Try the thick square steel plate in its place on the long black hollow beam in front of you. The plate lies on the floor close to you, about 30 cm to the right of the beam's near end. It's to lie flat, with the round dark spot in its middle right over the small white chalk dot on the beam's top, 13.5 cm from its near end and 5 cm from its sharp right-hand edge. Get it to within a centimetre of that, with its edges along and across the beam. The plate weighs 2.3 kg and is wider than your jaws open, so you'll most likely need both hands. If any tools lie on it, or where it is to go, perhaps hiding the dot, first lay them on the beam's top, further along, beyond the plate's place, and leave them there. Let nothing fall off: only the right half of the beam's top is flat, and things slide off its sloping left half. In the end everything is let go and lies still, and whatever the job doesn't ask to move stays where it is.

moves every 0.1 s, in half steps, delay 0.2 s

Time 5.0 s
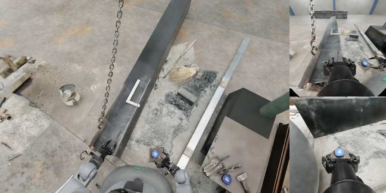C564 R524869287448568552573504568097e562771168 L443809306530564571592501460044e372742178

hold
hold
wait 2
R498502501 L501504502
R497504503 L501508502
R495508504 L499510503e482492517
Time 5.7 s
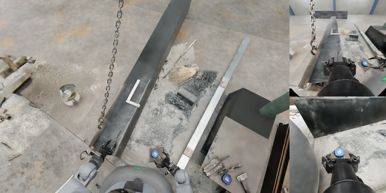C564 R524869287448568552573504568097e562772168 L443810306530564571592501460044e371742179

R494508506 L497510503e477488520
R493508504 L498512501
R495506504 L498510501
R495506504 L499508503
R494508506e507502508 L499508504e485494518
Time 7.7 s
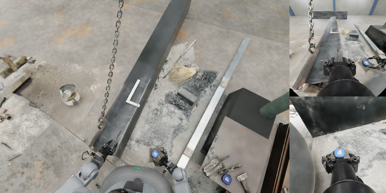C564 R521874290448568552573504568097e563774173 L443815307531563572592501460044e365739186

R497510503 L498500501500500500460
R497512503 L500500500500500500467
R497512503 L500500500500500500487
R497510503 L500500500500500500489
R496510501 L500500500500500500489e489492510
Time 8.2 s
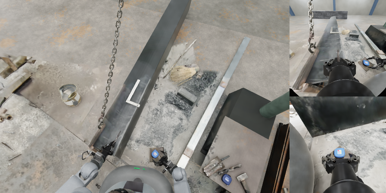C564 R521876291448568552573504568097e562774175 L443815307530563572592501460012e365739187

R497510503 L500500500500500500489e487492513
R497508503
R498502501500500500460
R497500499500500500460e509498501
R498500501500500500460e509498501
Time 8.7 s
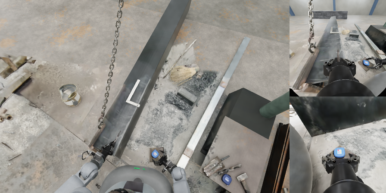C564 R520878292448568552573504568088e562775176 L443815307530563572592501460012e364738188

R502500499500500500472
R503500501500500500475
R502500499500500500475
R502500499500500500475
hold
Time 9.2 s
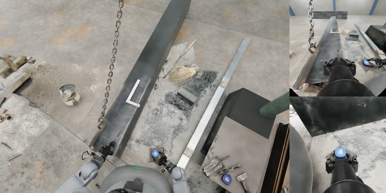C564 R520878291448568552573504568066e563775176 L443815307530563572592501460012e364738188

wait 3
R500484500 L501486504
R498470501 L502472506
R499444511 L510464530502506499490
R502430518502496499490 L519466550502512499490
R504444518 L514474546504510501490e481504555
R505450521503496501490 L515486550503510501490e480504564
R506448523501494502490 L526498557500514500490
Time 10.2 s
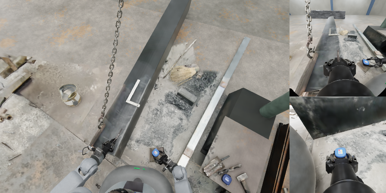C564 R521867294448568551572504569066e566773174 L446809314535563570589501455012e362740196

R510438537502492499490 L526494569503514501490
R510436543502492499490 L523500566501514502490
R509436544502492499490 L525498568502516499490e494506589
R510438543502492499490 L521498569502514499490e492500587
R509438544502490499490 L523500566501514502490
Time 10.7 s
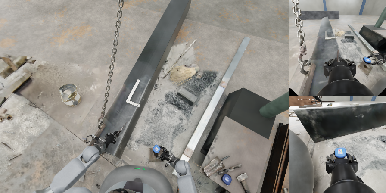C564 R522855300444568547567505574066e571772179 L453809329544563565583501444012e361744214

R505438545502490499490 L528500569500516500490
R502440542503490501490 L526498569502514499490
R495444540503490501490 L521500569500514500490e513504576
R493448542502492499490 L527500567500516500490e515500581
R490448544502492499490 L520498571503514501490
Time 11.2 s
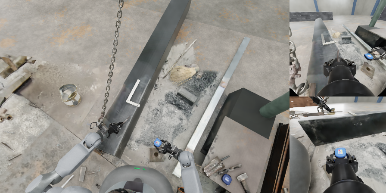C564 R523841310440568542561505579066e577772189 L460809344552563558574501432012e363747232

R483448544500490500490 L513516544500508500490
R478446548500490500490e498508562 L507532521
R481454544502492499490e493508553 L504536507
R473458545501492502490 L506520504e498494513
R467458547500492500490 L503506503e494486515
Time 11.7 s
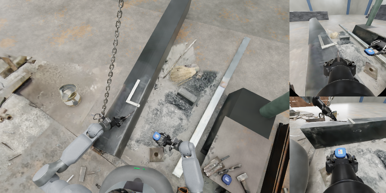C564 R520828321438568538555504583066e579773203 L462814354555563554569501428012e366748244

R467458547500492500490 L497504503
R464460544501492502490 L501502502502500499514
R464462548501492502490 L501498504502500499505
R463462546500492500490 Le494488508
R461462547500492500490 L501498502500500500513e493486511
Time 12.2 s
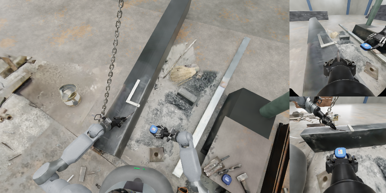C564 R513818332435568534549504587066e578772218 L463815354556563554569501428018e366747245

R457462548500492500490 L499496503501500502514
R460464543501492502490 L501496502500500500511
R455468543501492502490 L503476497500502500505
R452472546500494500490 L504460492
R453472541500494500490 L501454497502504499500
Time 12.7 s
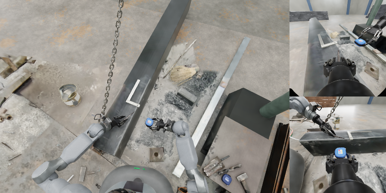C564 R506810343433568530544504590066e575770233 L462815354556563554569501428031e365745246

R450476538 L507462478502512499506e476458510
R445482542500496500490 L510472456499520503506e472450510
R445482538 L510480456499522503500
R443486536501496502490e479478549 L511482452499524503507
R439492538e478476552 L511484446499526503506
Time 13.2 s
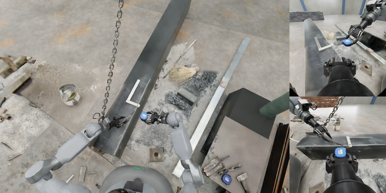C564 R493804354432568528541504591066e568766247 L465806347562563547560501420038e360737247

R443494532 L512482449501524502500
R438498530 L510484450501522502507
R433500533 L510484444499524503506
R433498531 L512484447499524503505
R430498530e462474545 L512484447499524503507
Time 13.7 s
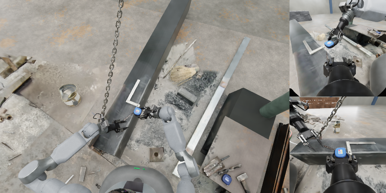C564 R480803363432568527540504591066e561762258 L467802334569565532541501409048e356731247

R431498534e463468546 L511484446499526503506
R436502530 L510484448499524503500
R458502514 L506490473500514500500
R473514507 L501496491
R482526508e493486515
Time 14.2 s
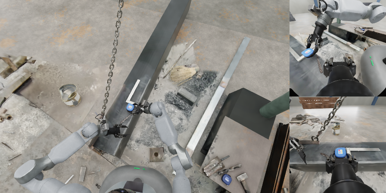C564 R467804370432568527540504592066e553757266 L470799322573566518523501403054e355727248

R479528507e493484517
R485526507
R489518506
R490510501
R492508501e506488511
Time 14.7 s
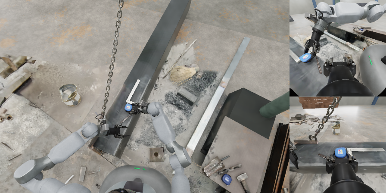C564 R463810372432568527540504592066e551755268 L470799322573566517522501402054e355726248

R494508500e510486511
R502512499
R502512499
R498510501
R497510499e505488509
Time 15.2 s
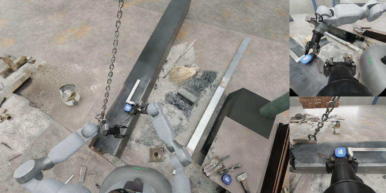C564 R463813372432568527540504592066e551754269 L470799322573566517522501402054e355726248

R495506498e508486510
Le498490505
Le498490505
hold
hold
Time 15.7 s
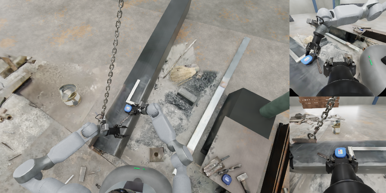C564 R462814372432568527540504592066e553753270 L470799322573566517522501402054e355726248

hold
hold
L511504494501502502500
L518506492501506504500
R498498501500498500514 L536510481501512504500
Re508486510 L545516476501514504500
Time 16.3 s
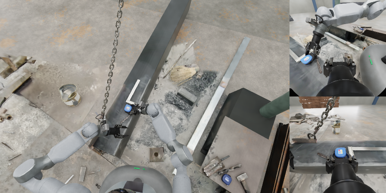C564 R462814372432568527540504592066e553752270 L471800321572567517520502402054e356727250

R497496499498500501516e512484511 L548520473501516504500
R508500497499500496508 L546520474502516506500
R506468498 L544522479500516506500
R502436499 L544522479500516506500
R515434493 L540526482502514506500
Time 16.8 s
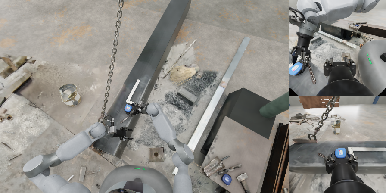C564 R462812372432568526540504592082e555750271 L480804316571570509508504400054e360733255

R533448485500500500500 L540526480501516504500
R554478473497504499493e568492481 L534526482499514504500
R562494466497504499493e573496473 L528524488501512504500
R568512464498502494494 L523522488501510504500
R564512464498502494492 L521522488501510504500
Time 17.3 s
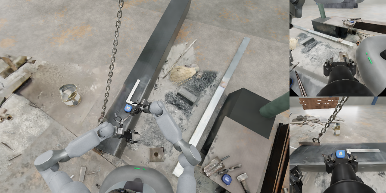C564 R471801368433569527541504591078e566749268 L490812312568574500494506400054e368739262

R562510460497504497493 L522520490501510504500
R566510458497504497495 L522522490501510504500
R544506474 L515514493501506502500
R542506475497502499494 L515516493499506503500
R550508466497502499494 L517520494501510504500
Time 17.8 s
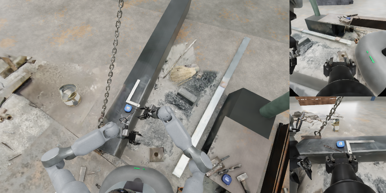C564 R485803360436572528543504590070e579749260 L494816309565576496487506401054e373742265

R567516460497504497500e558488459 L522524490501512504500
R542508473e541484478 L513516494501506502500
R540516469497502497500 L513516495501506502500
R546518461497502497500 L517524494501510504500
R559524455495504498500 L520528491499512504500
